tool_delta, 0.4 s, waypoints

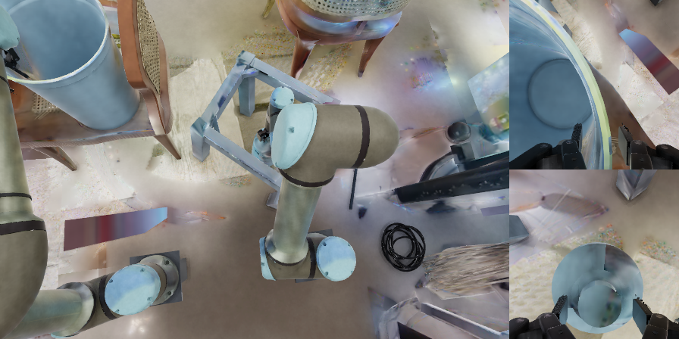R 147 1076 452, 0 100 0, -84 0 -54, 72. L -547 625 389, 5 99 9, -53 10 -84, 42. Camera 1334, 7 96 27, 100 -7 0

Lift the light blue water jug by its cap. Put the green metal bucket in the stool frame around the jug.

R501500505500500500499 L501500510500500500499
